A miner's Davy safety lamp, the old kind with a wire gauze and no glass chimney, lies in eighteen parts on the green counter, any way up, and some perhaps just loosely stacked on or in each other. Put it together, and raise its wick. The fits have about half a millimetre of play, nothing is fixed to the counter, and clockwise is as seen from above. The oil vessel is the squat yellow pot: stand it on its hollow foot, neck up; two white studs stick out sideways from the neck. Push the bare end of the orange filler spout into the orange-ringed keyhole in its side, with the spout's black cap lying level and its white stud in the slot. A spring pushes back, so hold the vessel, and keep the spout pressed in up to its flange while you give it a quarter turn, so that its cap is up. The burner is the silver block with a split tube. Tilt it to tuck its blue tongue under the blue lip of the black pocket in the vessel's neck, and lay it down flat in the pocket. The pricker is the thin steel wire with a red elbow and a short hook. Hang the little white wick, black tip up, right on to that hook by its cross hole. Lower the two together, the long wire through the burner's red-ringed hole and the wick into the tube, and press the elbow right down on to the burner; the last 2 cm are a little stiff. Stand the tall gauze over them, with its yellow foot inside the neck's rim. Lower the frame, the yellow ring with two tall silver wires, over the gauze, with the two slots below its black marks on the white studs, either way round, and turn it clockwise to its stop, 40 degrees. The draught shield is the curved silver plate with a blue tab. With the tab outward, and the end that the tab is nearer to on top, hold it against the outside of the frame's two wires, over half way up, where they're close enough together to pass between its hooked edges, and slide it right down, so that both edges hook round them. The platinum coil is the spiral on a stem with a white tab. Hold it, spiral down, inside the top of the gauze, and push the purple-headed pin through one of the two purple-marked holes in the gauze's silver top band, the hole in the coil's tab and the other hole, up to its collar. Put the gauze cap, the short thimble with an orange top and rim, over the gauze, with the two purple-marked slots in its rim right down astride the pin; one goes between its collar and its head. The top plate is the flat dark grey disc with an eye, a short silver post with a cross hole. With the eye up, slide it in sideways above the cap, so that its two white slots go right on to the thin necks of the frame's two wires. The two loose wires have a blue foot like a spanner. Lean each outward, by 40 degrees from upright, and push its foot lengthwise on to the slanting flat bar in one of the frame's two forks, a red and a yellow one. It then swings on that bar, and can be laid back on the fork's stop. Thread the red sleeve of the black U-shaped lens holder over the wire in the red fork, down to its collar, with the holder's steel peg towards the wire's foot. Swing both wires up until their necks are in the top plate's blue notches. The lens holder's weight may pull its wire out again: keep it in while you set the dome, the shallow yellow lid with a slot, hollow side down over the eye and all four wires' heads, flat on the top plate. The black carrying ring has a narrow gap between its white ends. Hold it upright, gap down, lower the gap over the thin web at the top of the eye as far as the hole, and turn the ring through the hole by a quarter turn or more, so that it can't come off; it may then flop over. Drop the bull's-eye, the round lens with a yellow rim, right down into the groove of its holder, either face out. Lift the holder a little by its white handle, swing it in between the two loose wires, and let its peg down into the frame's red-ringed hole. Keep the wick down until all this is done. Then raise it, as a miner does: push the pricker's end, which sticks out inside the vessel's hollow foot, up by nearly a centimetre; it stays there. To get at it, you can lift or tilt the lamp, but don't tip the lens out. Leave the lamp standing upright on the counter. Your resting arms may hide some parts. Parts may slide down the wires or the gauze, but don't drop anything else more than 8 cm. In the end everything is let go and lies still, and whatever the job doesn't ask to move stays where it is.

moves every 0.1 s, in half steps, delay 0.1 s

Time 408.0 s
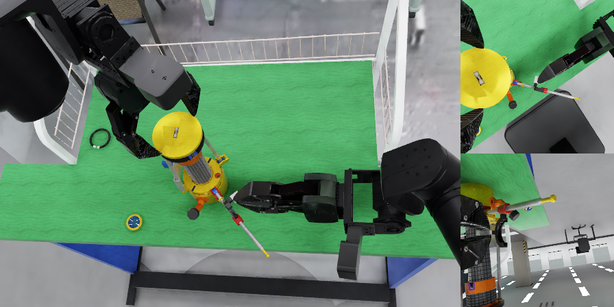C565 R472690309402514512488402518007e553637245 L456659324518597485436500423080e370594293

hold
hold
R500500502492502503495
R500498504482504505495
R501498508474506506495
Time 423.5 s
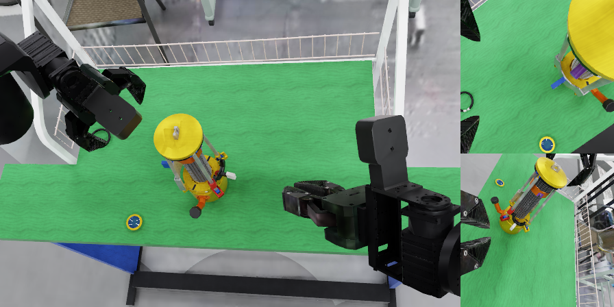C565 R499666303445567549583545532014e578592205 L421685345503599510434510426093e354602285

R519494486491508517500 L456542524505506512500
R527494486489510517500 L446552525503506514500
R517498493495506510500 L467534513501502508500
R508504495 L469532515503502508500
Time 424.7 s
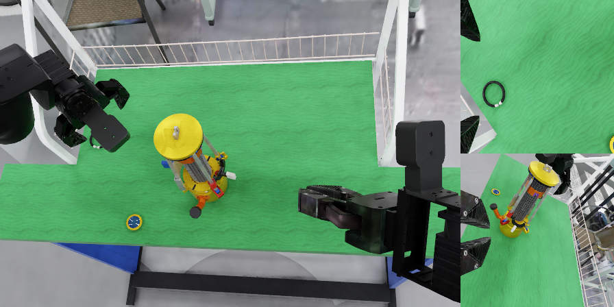C565 R502665301441564549580554526014e578590201 L401703357485597518426501433093e356606286

L486516505500502504500
L488514503
L490512503500502502500
L488514503500502504500
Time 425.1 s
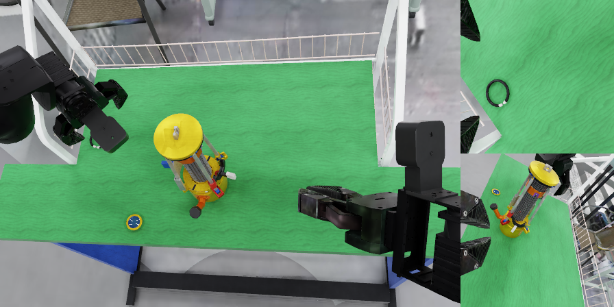C565 R502665301441564549580554526014e578590201 L399705359483597519425500434093e357607286

L488514503
L494510500
L496506498
L500504496
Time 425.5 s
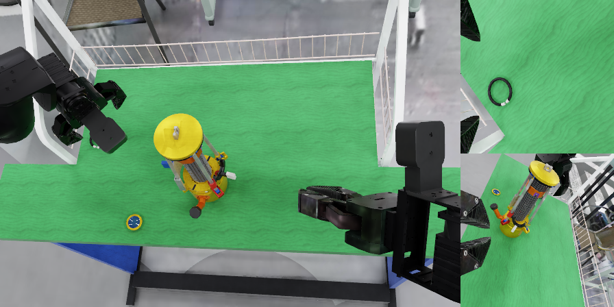C565 R502665301441564549580554526014e578590201 L398705359483597519425499434093e357608286

L500504496
L500504496
L498504498
L498504498
L498504498
L498504498
L500504498
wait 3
L498510500500500500460
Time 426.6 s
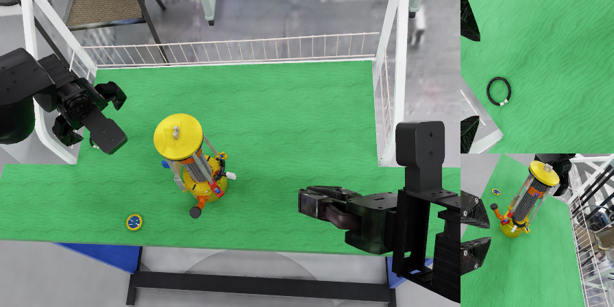C565 R502665301441564549580554526014e578590201 L398706359483597519425499434093e357608286

L496516502500500500460
L496520500500500500460
L498518502500500500460
L496522502500500500460
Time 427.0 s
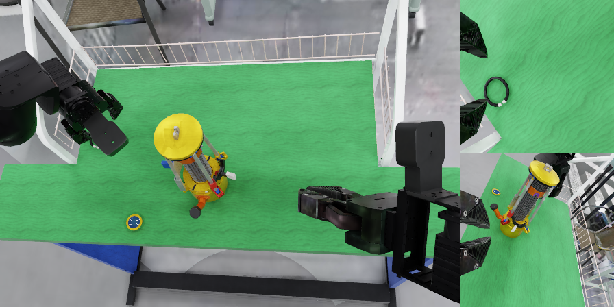C565 R502665301441564549580554526014e578590201 L397710359483597519425500434042e358609286

L496520504500502500469
L496514500500500502482
L498510502500500500493
L500512502
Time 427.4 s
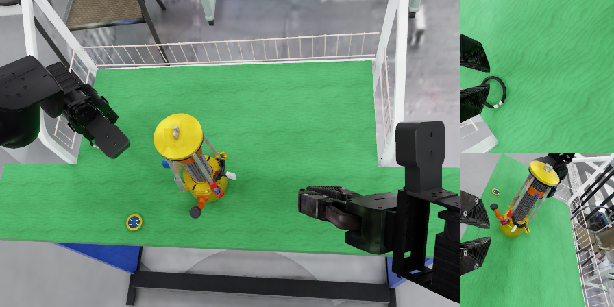C565 R502665301441564549580554526014e578590201 L396713360483597520424500435018e359611287

L496514502
L498516500
L498514500
L500508500
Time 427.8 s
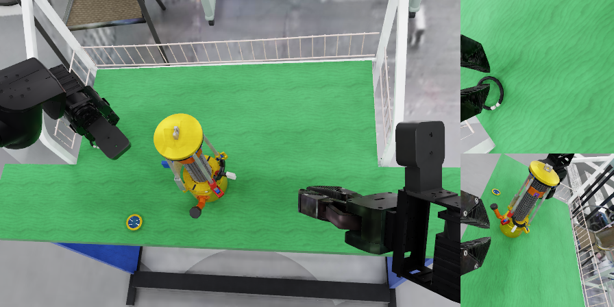C565 R502665301441564549580554526014e578590201 L396716360483597519424500435018e360612287

hold
hold
hold
L500500500500500500482
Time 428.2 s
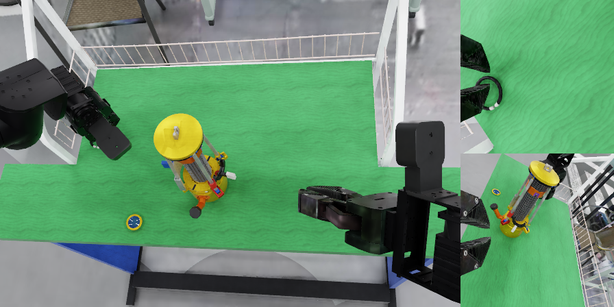C565 R502665301441564549580554526014e578590201 L396716360483597519424500435018e360612287

L500500500500500500482
L500500500500500500488
hold
hold
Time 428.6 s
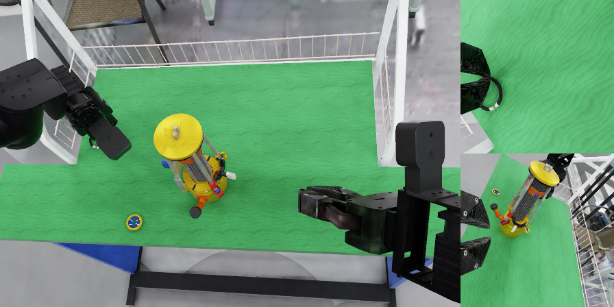C565 R502665301441564549580554526014e578590201 L396715360483597519424499435005e360611287

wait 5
L500484500
L500470500
L500454502
L502448504
L502466504
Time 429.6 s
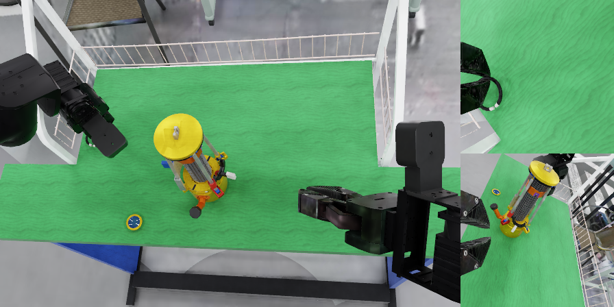C565 R502665301441564549580554526014e578590201 L396708360483597519424499435005e358609286

L502484504
L500494502
L498496502
L498496502
L498496502
L498496502
L498496502
L498496502
hold
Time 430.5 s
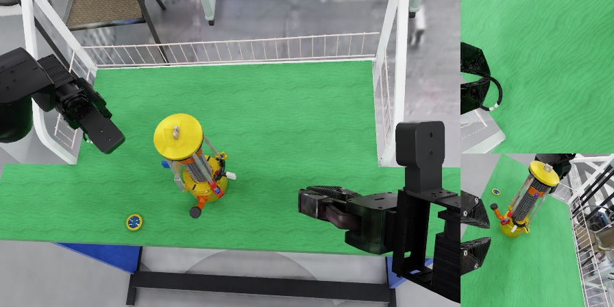C565 R502665301441564549580554526014e578590201 L396707360483597519424499435005e357608286

hold
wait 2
R487520511 L519496484506508498496
R472538522 L538492469510518495496
R477528514 L552490450511524493496
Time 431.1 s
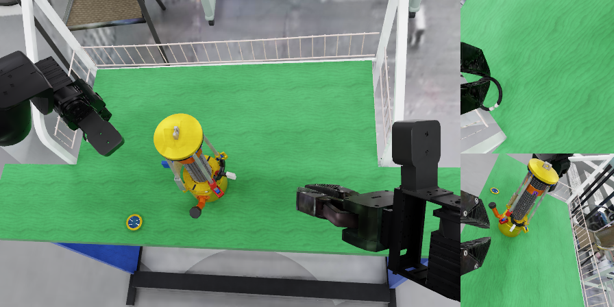C565 R499669303440564549580555526014e578592204 L400706357486596525420504441005e353607284

R494508504 L551488444513526493496
L544492450509522493496
L542492448509520493496
L542486444511522493496
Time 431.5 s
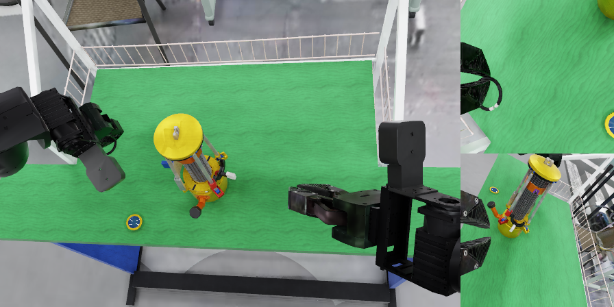C565 R499670303440564549580555526014e578594206 L407703349494594535413512453005e347607280

L541490440509522493496
L541490442509520493496
L541488438509522491496
L541490436507522491496e471514470
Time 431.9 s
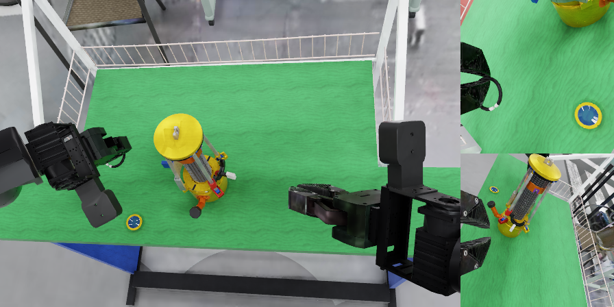C565 R499670303441564549580555526014e578594206 L416700336506590543407521470005e340607274

L539490437507520493496e473516470
L543488434509522491496
L543488436509522491496
L541488436507520491496
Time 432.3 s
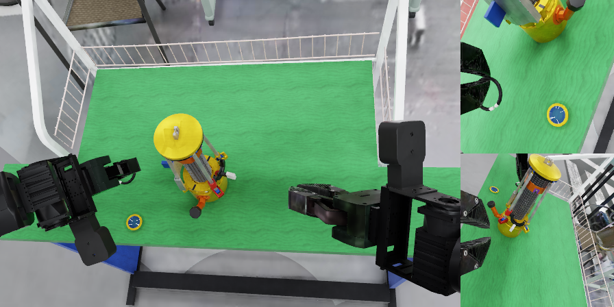C565 R499670303441564549580554526014e578594206 L424697325518586548405527486005e336609269

L545486436509522489496
L543486438509522489496
L545486438507520491496
L551484442509520491496
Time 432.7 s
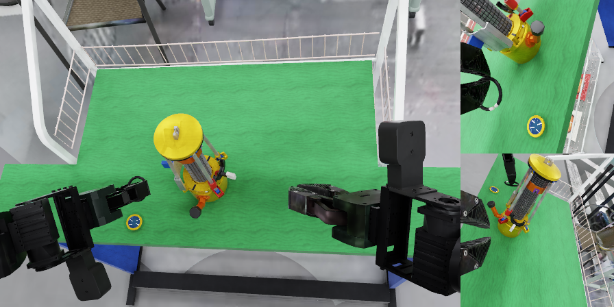C565 R499670303441564549580554526014e578594206 L432693315529581551406534500005e333610266

L550484446509520489496
L552484448507520489496
L554482451509520489496
L556484453509520489496e506524498
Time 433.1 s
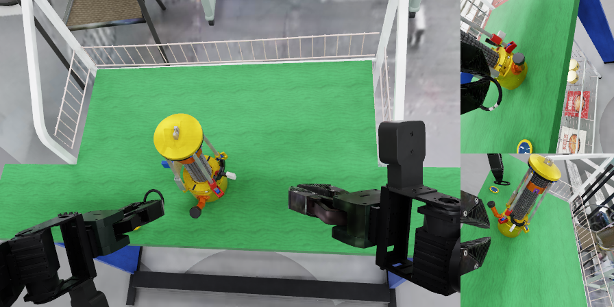C565 R499670303441564549580554526014e578594206 L444688305544573552410540519005e334613265

L557486457509520489496e510526501
L563482463511520489496
L561482465511518489496
L564482469509518489496
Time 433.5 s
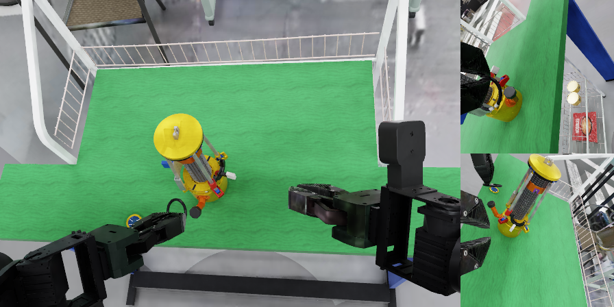C565 R499670303441564549580554526014e578594206 L456684298556565551417545534005e337617268

L568482474511520489496
L565484481513518489496
L565488487511516491496e529530516
L569488490511518489496e533530515
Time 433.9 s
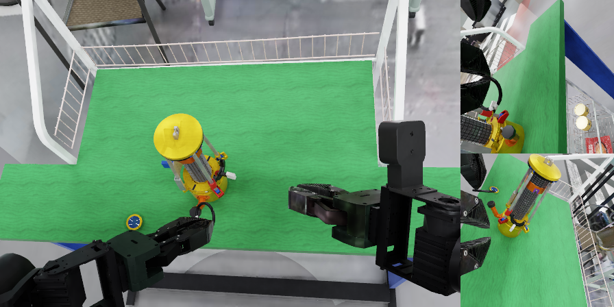C565 R499670303441564549580554526014e578594206 L468681295566557549425546547005e342621271

L568484494513518489496
L564488499515516491496
L568488502515516489496
L561492505513514491496
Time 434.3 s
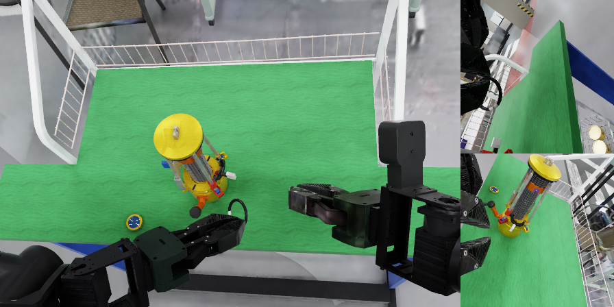C565 R499670303441564549580554526014e578594206 L483677295576546545436547561005e349625275

L539496505507508493496
L531496505506506496496
L533496505508506495496
L533496505508508495496e518518500
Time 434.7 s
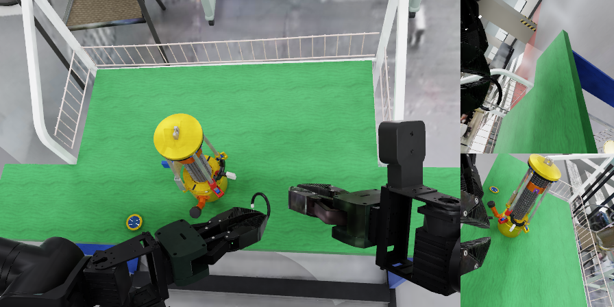C565 R499670303441564549580554526014e578594206 L491676297581539543442545568005e355627278

L524500504506506496496e512516499
L518500504506504496496
L518498500504504498496
L514502501502504498496
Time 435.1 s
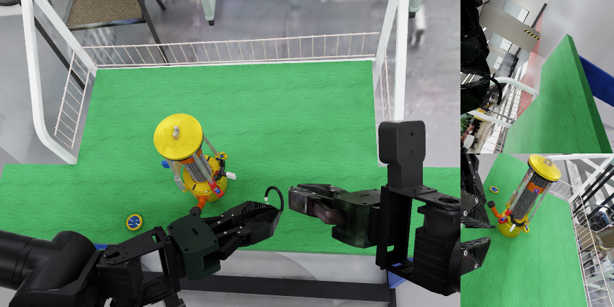C565 R499670303441564549580554526014e578594206 L494676298583536543444544571005e358629279

L516500499502504498496
L514498503504502498496
L514496501504504498496
L508500499
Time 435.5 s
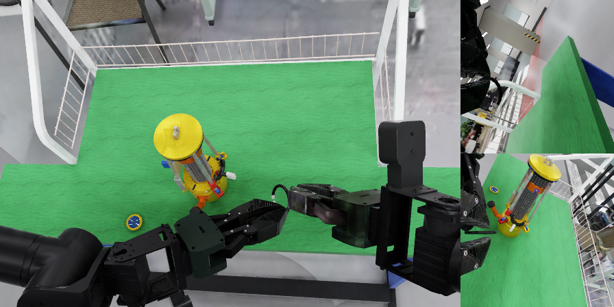C565 R499670303441564549580554526014e578594206 L497675298584534541447543573005e359629279

L504500498
hold
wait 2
R493510507
R487518513
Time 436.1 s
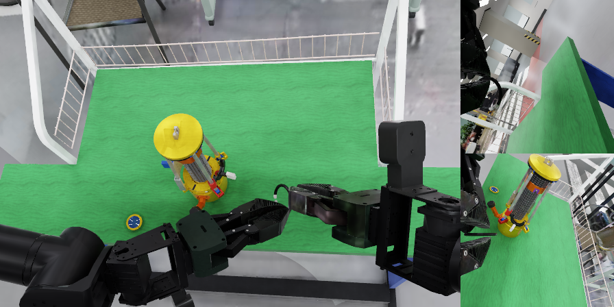C565 R498671305441564549580554526014e578595207 L497675298585534541447543573005e360630280

R485522513
R491520509500500500500
R493516507
R492514505
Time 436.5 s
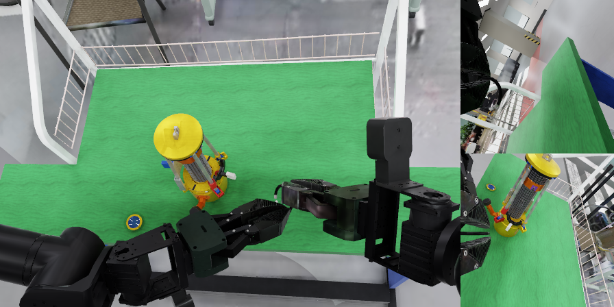C565 R495674307441564549580554527015e578598211 L498675298585534541447543573005e360630280

R490512505
R492512505
R492512505
R494510502
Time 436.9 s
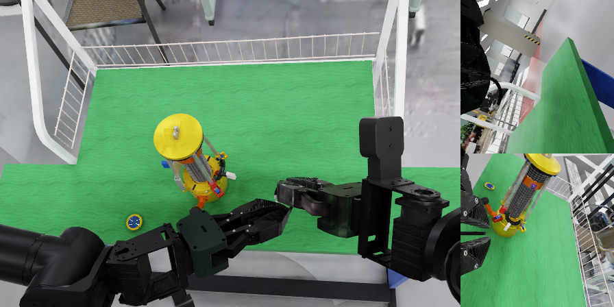C565 R494675309441564549580554527015e578600213 L498675298585534541447543573005e360630280

R496506498
R500504498
R500504498
R500504498
R500504496
R500504496
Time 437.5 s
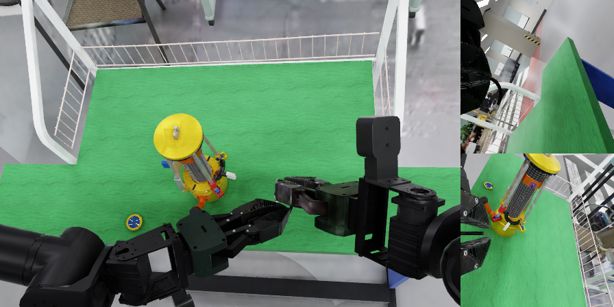C565 R494676309441564549580554527015e578600213 L498675298585534541447543573005e360630280

hold
hold
R500502498500500500486
R500500498500500500486
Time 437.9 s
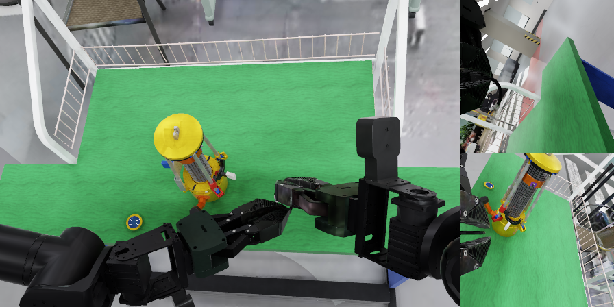C565 R494676309441564549580554526010e578600213 L498675298585534541447543573005e360630280

R500500498500500500491
hold
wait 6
L500500500500500500514
L500500500500500500507
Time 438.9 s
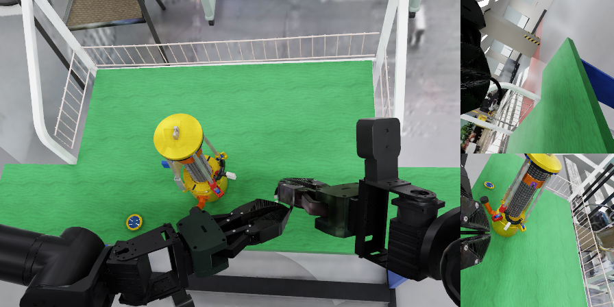C565 R494676308441564549580554527005e578600213 L498675298585534541447543573006e360630280

L500500500500500500505
hold
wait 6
R493486511502492498496 L479494492
R486474519503482494496 L460486481
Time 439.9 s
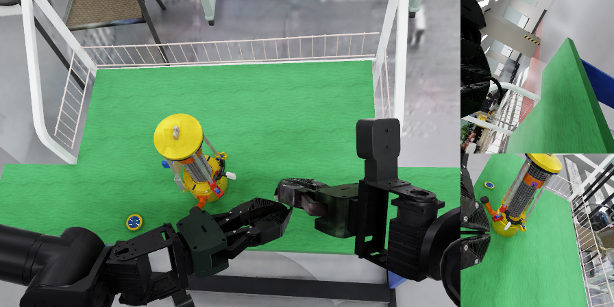C565 R493676308440565546580553530005e577601217 L495674297585534541447543573011e357628278

R475454534507474489496 L452484476
R471448539509468487496 L456482474
R467444543513468485496 L467492489489494491500
R469448541513470485497 L478500500480488482500
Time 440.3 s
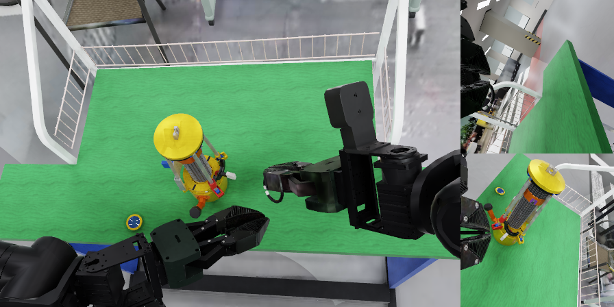C565 R487668314437569537576544548005e575603226 L488671294585532542448546571011e350628274

R465448535513468487497 L482510503474486478500
R465448535513468485497 L481512508474484476500
R463448533513470485497 L481510510474484476500
R460448529513470485497 L481512508472484478500
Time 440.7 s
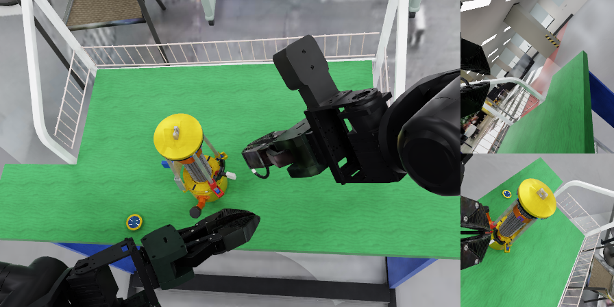C565 R479658320438574527565529570005e568602243 L484672296585525546452570553011e347633268

R462452523511468483497 L483506509474484478500
R460452521511468483497 L485506507474484478500e493532464
R459454519511470483496e453474566 L485506507474484478500e495532462
R459458513508470481497 L485506507474482476500
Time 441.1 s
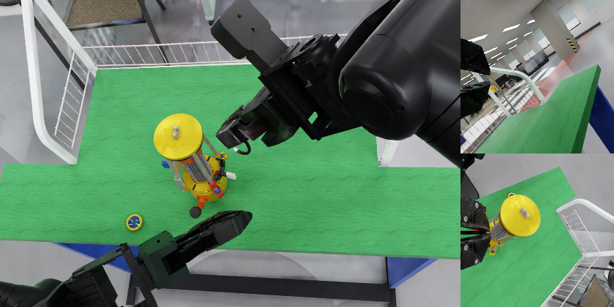C565 R471650324443580518550516585005e559597257 L481673298583519552460585533011e346639262

R455458510506470481497 L485504507474482476500
R454462508504470480496 L486504503474484476500
R456472504502470480496 L488500503476486476500
R456476502504470478497 L490500503474486476500
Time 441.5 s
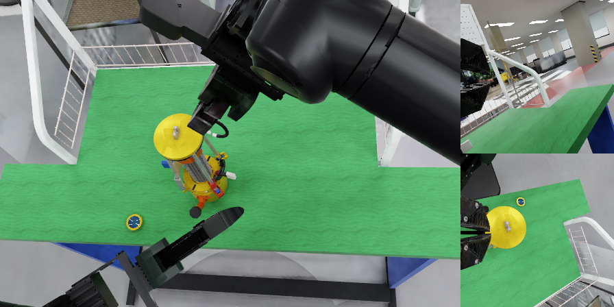C565 R463644325451587510534508594005e549589267 L478673299581515557471595515011e346643257

R454488502502472476497e433428536 L488498505474484474500
R450496500502472476497e422428533 L488496503476484474500
R454510506502474474496 L488498501476486474500
R450520504502474472497 L488496503476486474500
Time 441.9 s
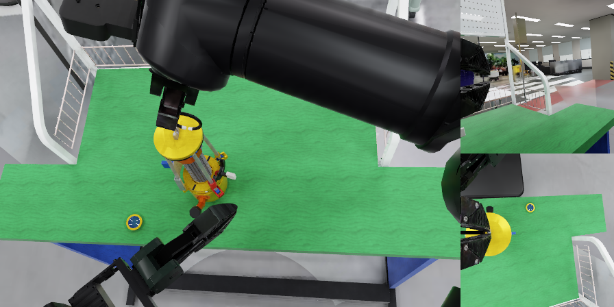C565 R453643325466594503514502599005e535578274 L476673300576512563490599494011e346647252

R470514502501486484497 L486496503476486474500
R494504502 L486496501476488474500
R504498504 L486496503476488474500
L484494503476486472500
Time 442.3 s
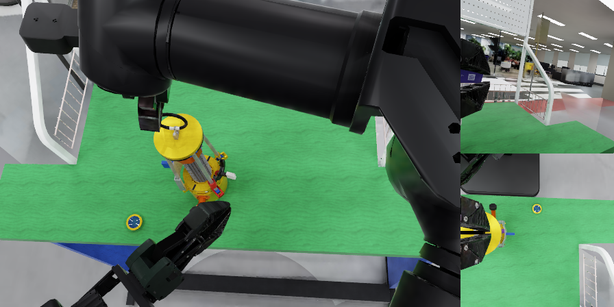C565 R449645326472596501508501600005e526574276 L473672301572509569510597477011e346650246

L484494501476488472500
L484496501476490472500
L480494504476488474500
L480494502476488474500e491506461
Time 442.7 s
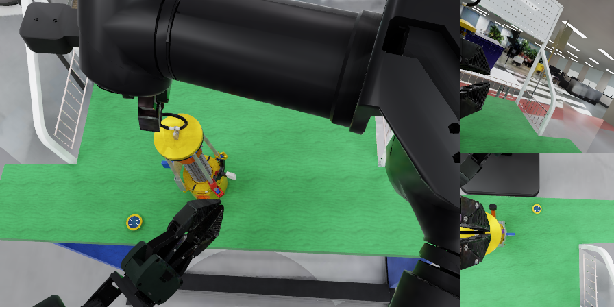C565 R449645325472596501508501600005e526573276 L469671302567508574534585460011e344651239

Re498486496 L480492502478490472500
Re498486496 L476496502478490472500
R502500504 L474496504476490472500
L474496502476490472500
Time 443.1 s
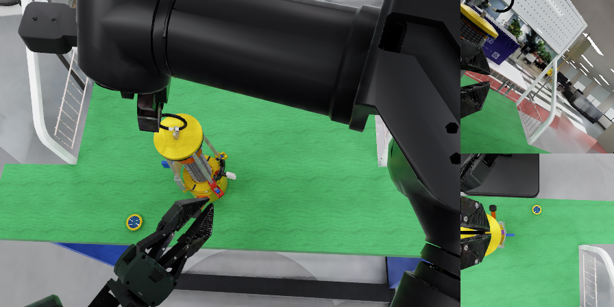C565 R449645325472596501509502600005e526572276 L465670302564508577552570450011e342651233

L472494502478490472500
L470494502478490472500
L468494505476490472500
L468494503476490472500
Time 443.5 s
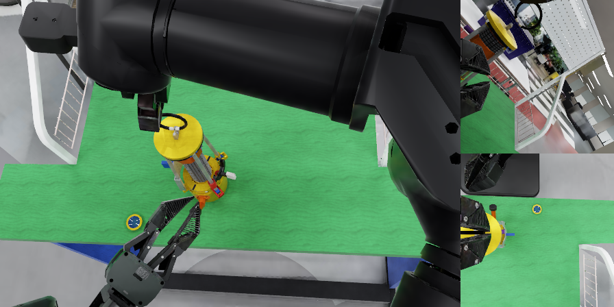C565 R449645325472596501509501600005e526572276 L458669303559509580570544444011e338648228

L464494503478490474500
L462496503478490474500
L464496505478490474500
L468496505482492477500e486486477
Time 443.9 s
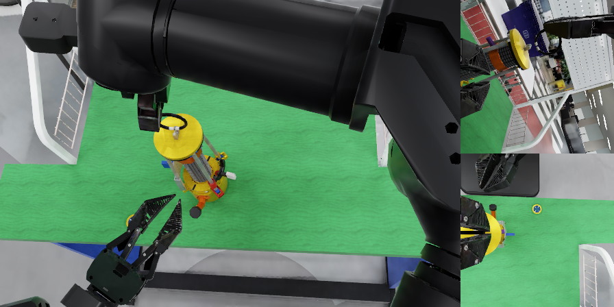C565 R449645325472596501509501600005e526572276 L451668304555511583580520444011e335645225

L474496504487492483500e490490481
L478502502489494487500
L482498501491496491500
L484502501491496493500
